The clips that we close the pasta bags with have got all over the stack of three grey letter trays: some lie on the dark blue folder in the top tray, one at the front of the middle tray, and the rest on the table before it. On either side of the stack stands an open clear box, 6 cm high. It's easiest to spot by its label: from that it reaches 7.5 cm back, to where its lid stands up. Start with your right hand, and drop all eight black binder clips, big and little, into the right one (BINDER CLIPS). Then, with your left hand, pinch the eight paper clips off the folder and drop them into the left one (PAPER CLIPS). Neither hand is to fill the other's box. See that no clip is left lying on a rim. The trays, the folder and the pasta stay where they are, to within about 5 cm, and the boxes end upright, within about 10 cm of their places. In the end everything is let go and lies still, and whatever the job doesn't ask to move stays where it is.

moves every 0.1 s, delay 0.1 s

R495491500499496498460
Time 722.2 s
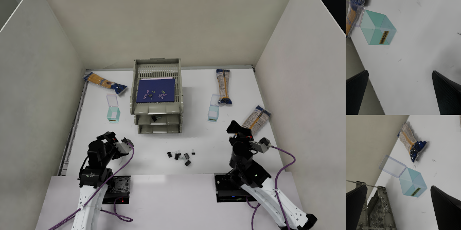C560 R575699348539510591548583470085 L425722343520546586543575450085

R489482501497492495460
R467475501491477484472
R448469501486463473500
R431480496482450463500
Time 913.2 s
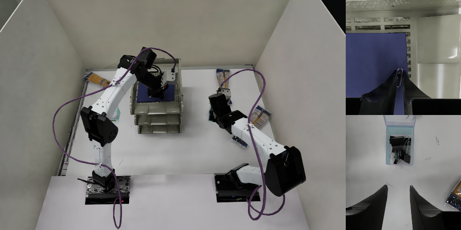C560 R554708370512568572599499485029 L490683378566575501500500400007

L501493497
L501493497
L502494497
L503494497
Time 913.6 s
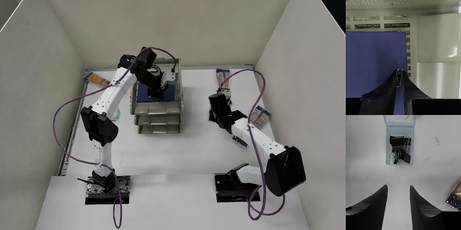C560 R554708370512568572599499485029 L489683378565576500501500400007

L503494498500501497500
L503494498500501497500
L503494499500501497500
L504495499501501497500
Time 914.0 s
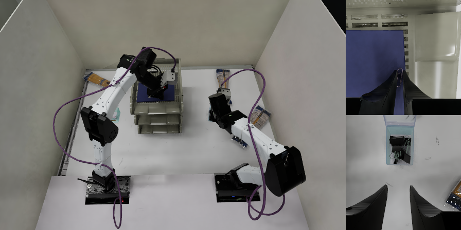C560 R554708370512568572599499485029 L489683377565576499501499400007

L504495500501501497500
L503497500
L502497501
L502498501
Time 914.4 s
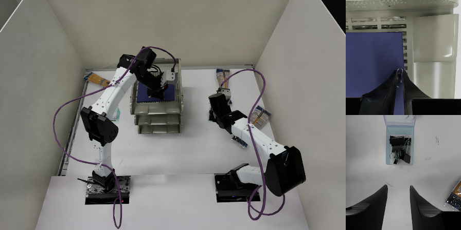C560 R554708370512568572599499485029 L490682377566575499500498400007

L501498501
L501499501
hold
hold
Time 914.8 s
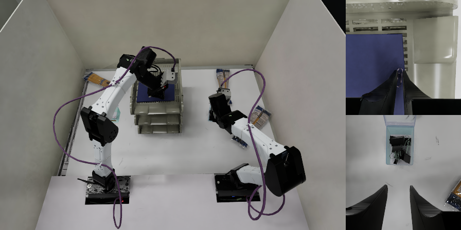C560 R554708370512568572599499485029 L490682377567575499500499400007

hold
hold
L499499499
L499498499
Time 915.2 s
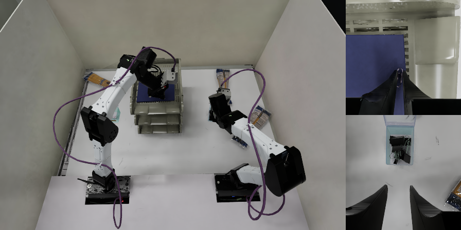C560 R554708370512568572599499485029 L490683377567575499500499400007

L499497499
L499497499
L499493499
L499490500502500499500
L499483500504500498500
L499476500507500497500
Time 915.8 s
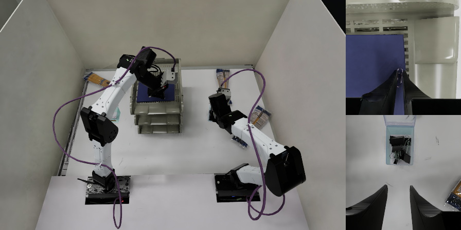C560 R554708370512568572599499485029 L490682377567574500500500400007

L494468502509498496500
L489463505511496496500
L469453513515488495500
L450447521519481495500
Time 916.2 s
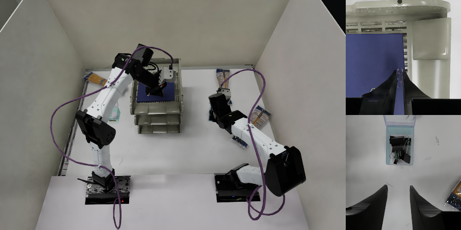C560 R554708370512568572599499485029 L488673377570571507502508400007

L428450524520472497500
L415458525519467499500
L410483524513463502500
L408504526508461503500
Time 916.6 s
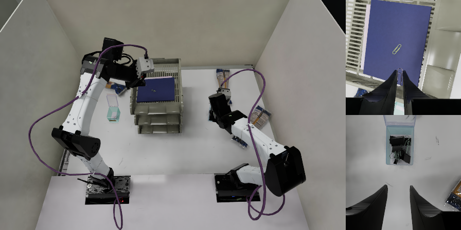C560 R554708370512568572599499485029 L467658380568564536526525407007

L413534525500462505500
L418551525495464505500
L427565521491467505500
L433572518489470505500
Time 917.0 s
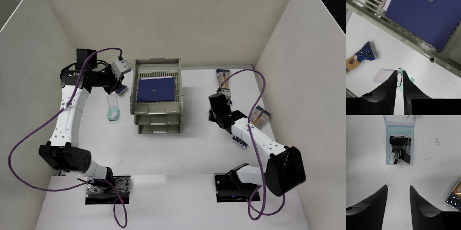C560 R554708370512568572599499485029 L439670383547568556559523422007

L440577513487473504500
L445578510486476504500
L454581510484479503500
L460587511481482503500
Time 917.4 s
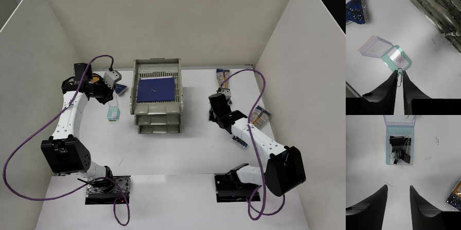C560 R554708370512568572599499485029 L425691382535576554573514433007

L470580512482487503500
L477569511484490503500
L483548511489493503500
L487535510493494503500
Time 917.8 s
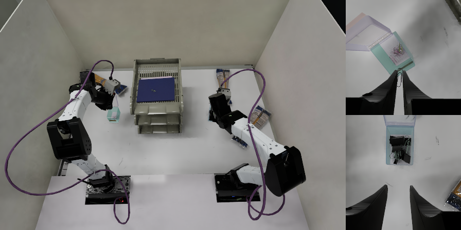C560 R554708370512568572599499485029 L418713384531585542580502440007

L489526508494495503500
L489521507495495503500
L490518505496496503500
L490514504496496503500
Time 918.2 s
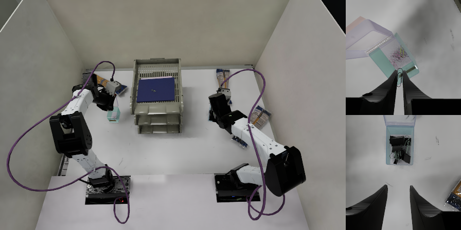C560 R554708370512568572599499485029 L418718385530587540581499441007

L490511504497496503500
L491511503497496503500
L491511503497497503500
L490511503497497503500
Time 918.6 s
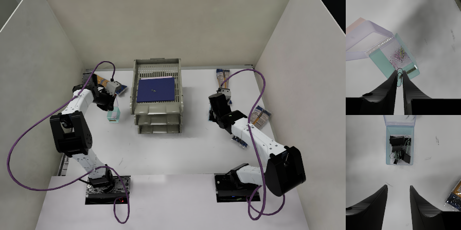C560 R554708370512568572599499485029 L417719386530587540581499441007

L491510503497497503500
L493505503498498502500
L496499504
L499495504
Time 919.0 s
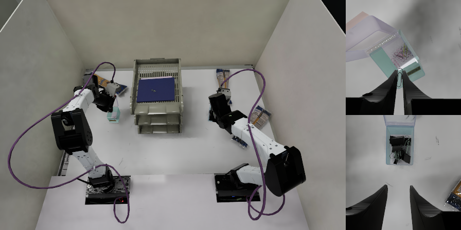C560 R554708370512568572599499485029 L415722386527589537582499443007

L500497501
hold
L501500498
L501500498
L501500498
L501500498
L501500498
hold
L501500498
L501500498
hold
L501500499500500500514
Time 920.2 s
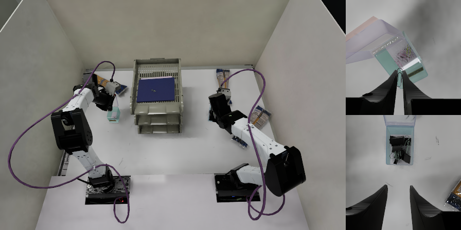C560 R554708370512568572599499485029 L415721387526589538582500443007

L501500499500500500511
L501500499500500500509
hold
hold
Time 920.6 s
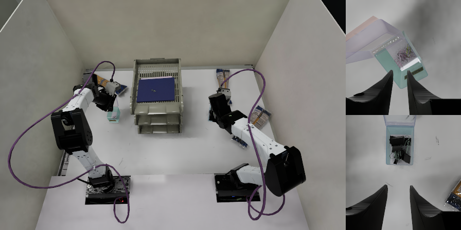C560 R554708370512568572599499485029 L415721387526589538582500443018

hold
L503490498502501500500
L504481497505502500500
L512458502510506499511
L519439508514510499511
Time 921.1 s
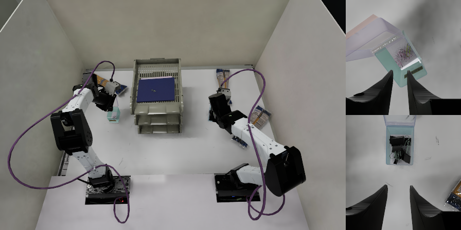C560 R554708370512568572599499485029 L415718386526588540582502443021

L530423515517515497508
L538414522520519497500
L548414519520523495500
L552417512518525495500
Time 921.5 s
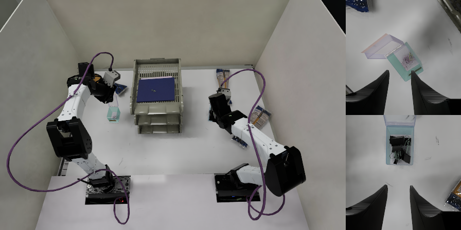C560 R554708370512568572599499485029 L421698391531580551576511436029

L559423505516528494500
L563425501515530494500
L574440496511535492500
L581454493508539491500
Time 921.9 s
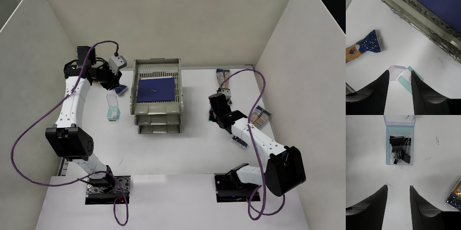C560 R554708370512568572599499485029 L439668395550566556556524421029

L588488491499542490500
L591513488492543490500
L579533487487537491500
L565541486486531492500
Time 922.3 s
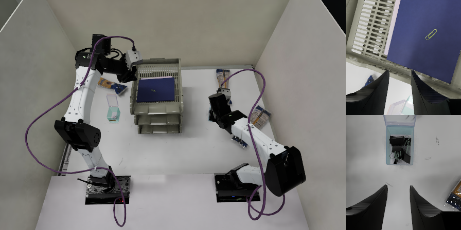C560 R554708370512568572599499485029 L465667394572562530523519405029

L543535487488521494500
L528524491491514495500
L518514494495509495500
L513510495497507495500
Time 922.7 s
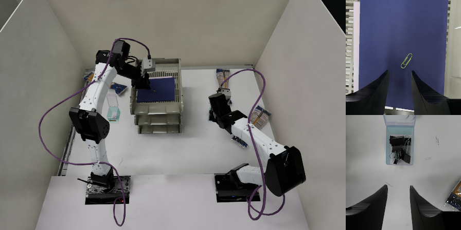C560 R554708370512568572599499485029 L473677391576563512510507401029

L510507496498505496500
L510507496498505496500
L509505498499504497500
L509503498500504497500
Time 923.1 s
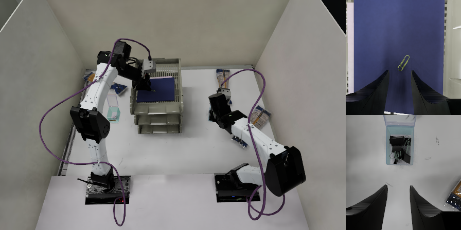C560 R554708370512568572599499485029 L474679390577563510508505400029

L509503498499504497500
L509503498499504497500
L508502499500503497500
L506503500499502498500
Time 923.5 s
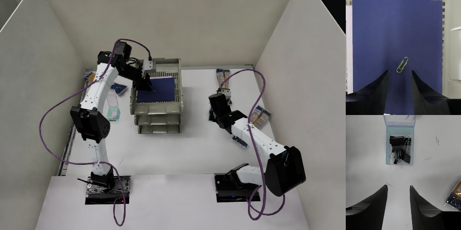C560 R554708370512568572599499485029 L475678390578562508507505400029

L504503501
L502503502
L500501502
L500499501
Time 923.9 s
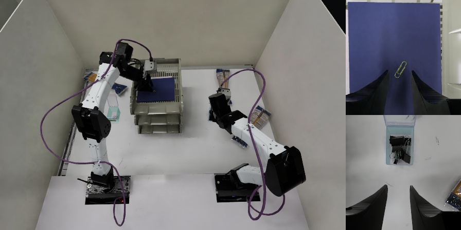C560 R554708370512568572599499485029 L476680390579561506505503400029

L500498501
L500498501
hold
L499498500
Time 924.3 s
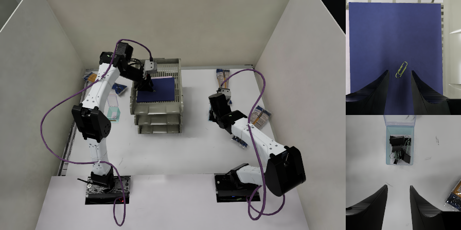C560 R554708370512568572599499485029 L476680390579561506505504400029

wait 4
L502499499500502495500
L505500498498505491500
L505504498497504491500
L503509498496503494500
L500514500495501497500
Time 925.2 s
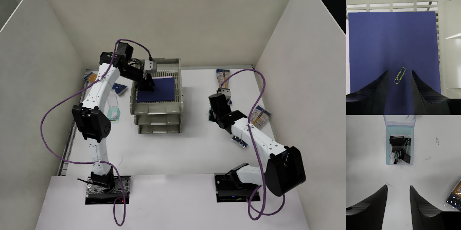C560 R554708370512568572599499485029 L479679389583555503501503400029

L498515501495500499500
L497514502496500500500
L496513502497500500500
L496512501
